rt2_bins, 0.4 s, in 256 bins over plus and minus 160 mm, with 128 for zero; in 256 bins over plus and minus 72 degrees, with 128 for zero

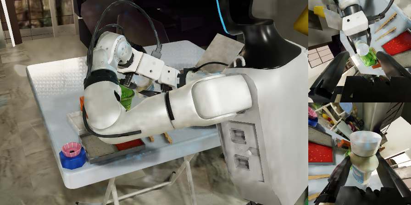R 353 -54 139, 89 43 -15, 37 -52 77, 54. L 307 5 204, 25 -70 -67, -11 66 -74, 61. Camera -261 594 571, 58 -66 -48, -75 -66 0

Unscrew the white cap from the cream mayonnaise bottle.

0 128 128 128 128 128 128 210 128 128 128 128 128 128 54
